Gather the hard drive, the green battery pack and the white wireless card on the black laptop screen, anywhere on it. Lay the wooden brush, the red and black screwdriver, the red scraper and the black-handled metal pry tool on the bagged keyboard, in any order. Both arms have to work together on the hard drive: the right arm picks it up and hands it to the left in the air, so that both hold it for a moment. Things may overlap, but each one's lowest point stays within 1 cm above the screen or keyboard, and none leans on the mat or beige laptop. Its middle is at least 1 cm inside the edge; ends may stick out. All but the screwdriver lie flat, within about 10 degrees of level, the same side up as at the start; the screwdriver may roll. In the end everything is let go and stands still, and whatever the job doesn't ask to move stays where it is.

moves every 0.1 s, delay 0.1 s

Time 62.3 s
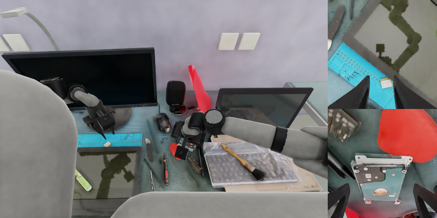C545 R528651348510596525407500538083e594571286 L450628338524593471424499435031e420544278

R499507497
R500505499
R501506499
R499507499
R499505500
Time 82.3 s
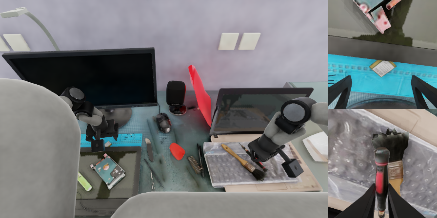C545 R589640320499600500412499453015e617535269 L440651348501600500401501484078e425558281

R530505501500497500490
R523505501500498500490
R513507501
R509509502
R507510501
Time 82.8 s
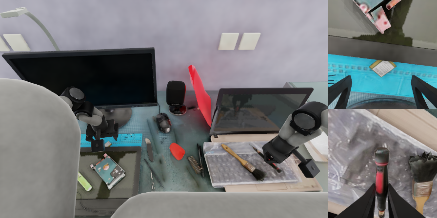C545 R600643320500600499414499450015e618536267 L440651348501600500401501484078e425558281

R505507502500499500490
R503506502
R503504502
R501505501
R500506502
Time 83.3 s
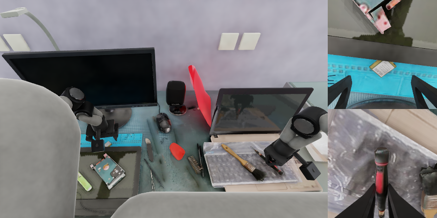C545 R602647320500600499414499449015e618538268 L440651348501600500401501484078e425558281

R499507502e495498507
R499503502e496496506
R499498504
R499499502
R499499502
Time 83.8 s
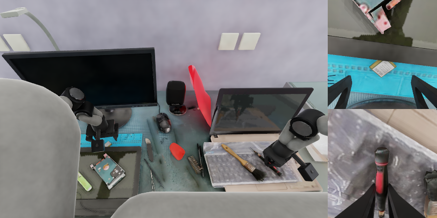C545 R602649320500600499414499449015e617538269 L440651348501600500401501484078e425558281

R499499502
R499499502
hold
R499499501501500500540 L500499500500500500476
R499499500501500500540 L500499500500500500476
R500499500500500500540 L500499500500500500487
R501499500500500500532
R500499500500499500518
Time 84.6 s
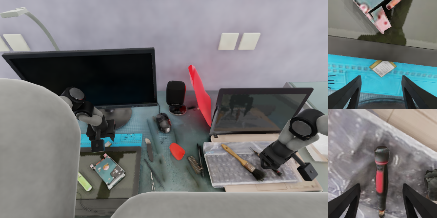C545 R602649320500600500414500449065e617538269 L440651348501600500401501484053e425558281

R501499499500500500508
hold
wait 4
R498487501
R496474501
R484472505501498500500
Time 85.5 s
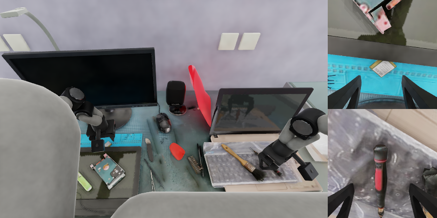C545 R601646320499600500414499449072e617537269 L440651348501600500401501484053e425558281

R476478507
R467489506500497500500
R464494507500496500500
R463497508500496500500
R462498508500496500500
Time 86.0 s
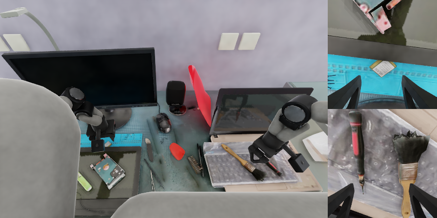C545 R587639323500600500416500446072e615535272 L440651348501600500401501484053e425558281

R462498508500497500500
R462497509501497500500
R463497509501496500500
R462497508500496500500
R462497508500496500500
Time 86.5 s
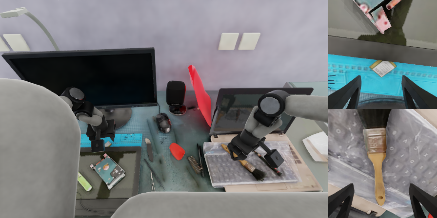C545 R569639326500600499419499441072e611540279 L440651348501600500401501484053e425558281

R464498509501497500500
R467499509501497500500
R466498509
R465498509500497500500
R465497509500497500500
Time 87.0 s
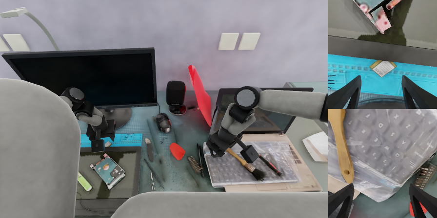C545 R553639329499600500421499438072e604545287 L440651348501600500401501484053e425558281

R465498508500497499500
R465498508501497499500
R464498508501496500500
R464498508500496500500
R465498507500497500500
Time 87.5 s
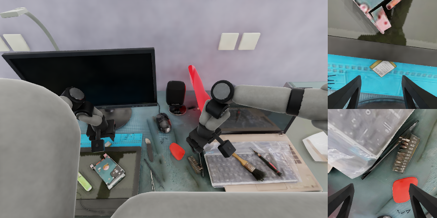C545 R534639333499600500425499434072e592549296 L440651348501600500401501484053e425558281

R464498507500497500500
R466502507500497500500
R469506506500497499500e471504512
R479504503e480500508
R489509502
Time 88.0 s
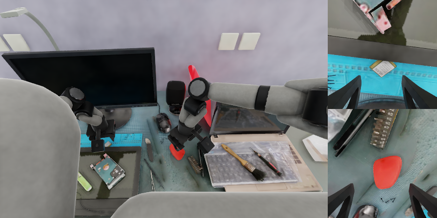C545 R519641336499600499428499431072e580553301 L440651348501600500401501484053e425558281

R496514503
R498517501
R496515497
R494509499
R496507500
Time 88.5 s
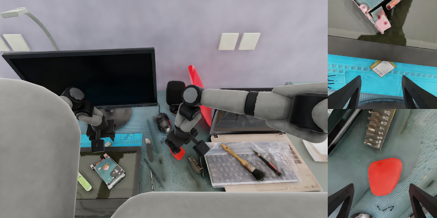C545 R518647337501600500428500431072e576556302 L440651348501600500401501484053e425558281

R499507500
R500507500
R499507499
R498507499
R498505499
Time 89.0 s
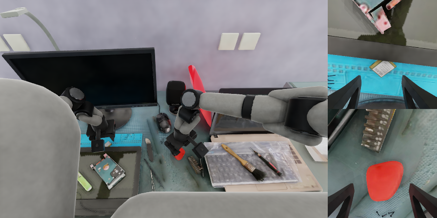C545 R518651337501600500428500431072e575558302 L440651348501600500401501484053e425558281

R498503500
hold
hold
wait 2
R499504500500499501500 L500503498
R499508500 L500506496
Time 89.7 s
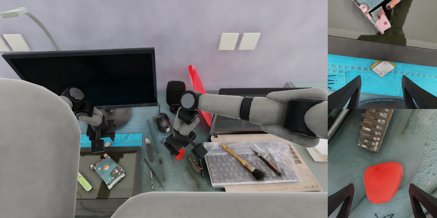C545 R518652337500600500428500431072e575559302 L440651348501600500401501484053e425558281

R499509499 L500508496
R498507499 L500508496
R498505500 L500506499
R498505500 L500507500
R499506500 L500507500
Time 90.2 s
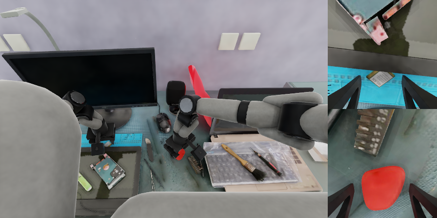C545 R517656337500600500428500430072e573561301 L439654346500600499401500485053e425560280

R499505499 L501506501
R499502499 L501503501
R500502499 L501501501
R500502499
R500502499
R500502499
R500502499
R500502499
R499502499
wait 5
R500502500500500500460 L500501501501500500460
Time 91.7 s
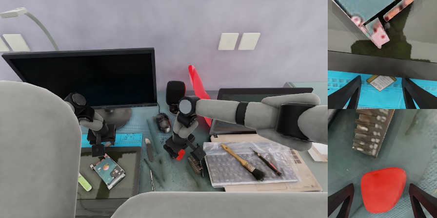C545 R517657337500600500428499430072e573562301 L439656346500600499401500484053e425561280

R500502499500500500460 L500501501501500500460
R500501498500500500460 L499501499500500500460
R501501498500500499460 L499501499500500501463
R500501498500500500460 L500501499500500501463
R501501497499500500460 L500501499500500500462
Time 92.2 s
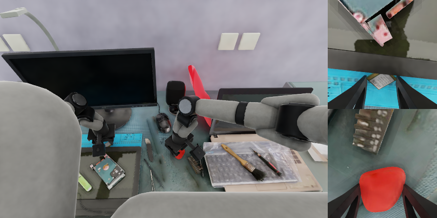C545 R517657338499600501428500431053e573562301 L440656346501600500401501484038e425561280

R500500498
hold
R501501498
R501501498
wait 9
R500495498 L499497499
R500489498 L499494500501500501490
R501476499 L499493501506500501490
R503464505 L498491501510500502490
R511460506503501499490 L497492502512500502490
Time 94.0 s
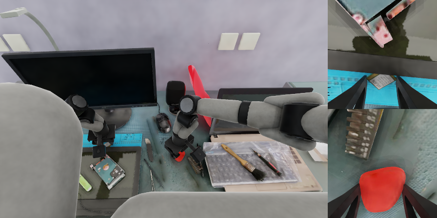C545 R517651334499600497428497431053e576559301 L440655346498600508401500484038e422560276

R518463503503502499490 L498493501512501502490
R527473499503503499490 L499495501510501501490
R533481496503504499490 L499496501508501501490
R536488493502504499490 L499496501504501501490
R536491494502505499490 L498494502
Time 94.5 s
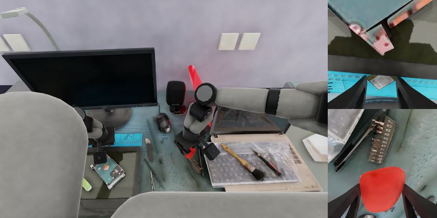C545 R529641330499600499425499434053e589550297 L440655347497597523401500484038e418557270

R534493493502505500490 L499494505
R533493492502504500490 L499495508
R533494492502504500490 L499496510
R533495492502505500490 L499496512
R531497492501504500490 L499495514
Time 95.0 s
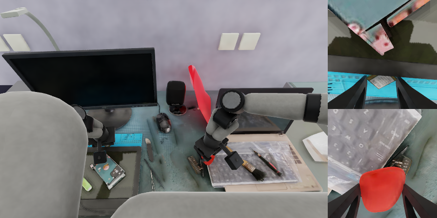C545 R545641323500600499419499441053e601545289 L440655347497598521401500484038e418558270

R527499493501503500490 L499493515
R520499495501503500490 L498492516
R512502498 L499492516503499500490
R508505501 L499492515504499500490
R505505501502501501490 L498492515504499501490
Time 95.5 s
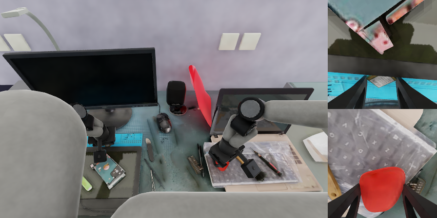C545 R555644319500600499417500444053e607542283 L440656347498598519401501486038e419559272

R505504501 L498492515504499501490
R504502503 L497492514504499501490
R502500503 L496492514504498501490
R501501504 L497492514504498501490
R501502505 L498492513504499501490
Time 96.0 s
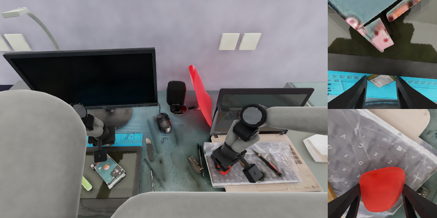C545 R557647317500600499417499445053e608544281 L440655350497598522401501484038e419559272

R500503506 L500494506
R500501506 L500497503
R498498507 L500497502
R498496507 L500498501
R498496507
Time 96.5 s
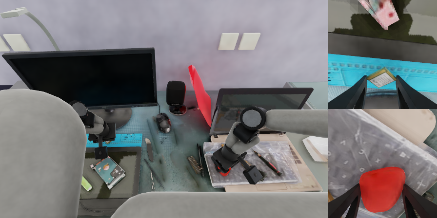C545 R558649317500600499416500445053e608545281 L440654352497597523401500484038e419559272

R498496507
R498496507
R498497505
R499498504
R500498503
R501498501
R501498501
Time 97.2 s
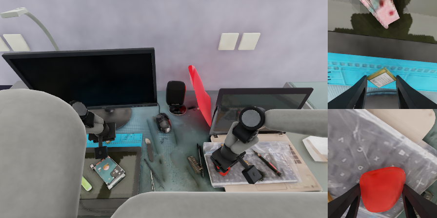C545 R557649318499600500417499445053e608545282 L440654352497597523401500484038e419559272

R501498501
hold
hold
R500499500500500500514 L500494500
R500500500500500500514 L500488499
R500500500500500500513 L492482492497500500490
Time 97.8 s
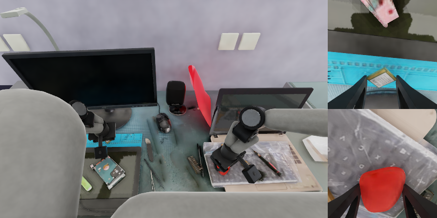C545 R557649318500600500417500445063e608544282 L439652352497597524401500484038e419557272

L485480484494499499490
R498487500 L478489475491499499490
R495474501 L476497471489499499490
R485473507501502500500 L478503469489498498490
R476480509500504499500 L477505470489498498490
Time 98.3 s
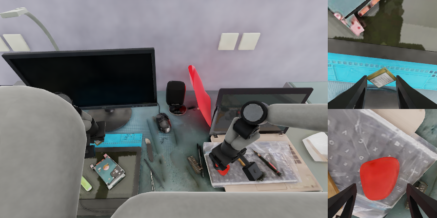C545 R555641319500600500415500447065e607542283 L430647342499599510402500482038e416551270

R468489509500504500500 L481511475491499499490
R465495511500503501500 L485517479492499499490
R467499512500504500500 L493517487495500499490
R465499511501504500500 L500516494
R464499511501504500500 L505510496
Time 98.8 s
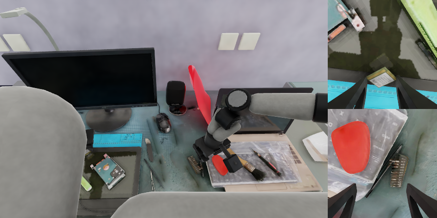C545 R539639324500600500412499453065e600544290 L423652335499600500402499480038e416551270

R465499511500504500500 L505504497
R465500512500504500500 L501502497
R464499511500504500500 L500502497
R464500509500504500500 L501502497
R464501509500504501500 L500502497
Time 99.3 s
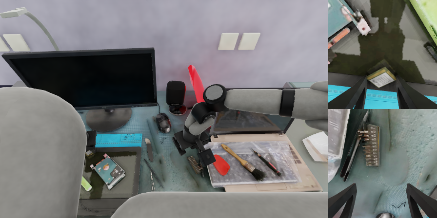C545 R522638330500600500409500460065e589548297 L424652335500600500402500481038e417553271

R464501508500504501500 L500501497
R465502507499505500500 L500501498
R464501507499505500500 L500501498
R463501508499504501500 L500501498
R463501507499504501500 L500501498
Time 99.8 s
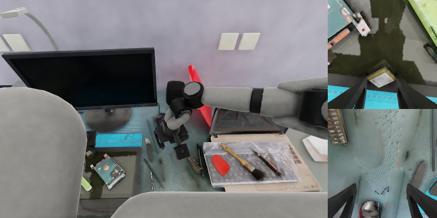C545 R505638335500600501406500467065e576553302 L424653335500600500402500481038e417553271

R464502506499504500500
R464504506499504500500
R466506505499504501500
R478506502
R489512500500501500500
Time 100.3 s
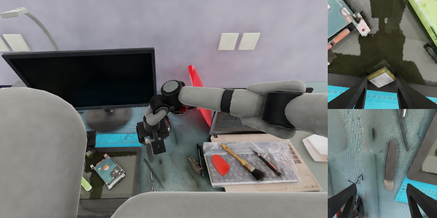C545 R489640339498600500404498473065e563557305 L424653335500600500402500481038e417553271

R495517501
R496519499
R494515498499501500500
R493508498
R495507498
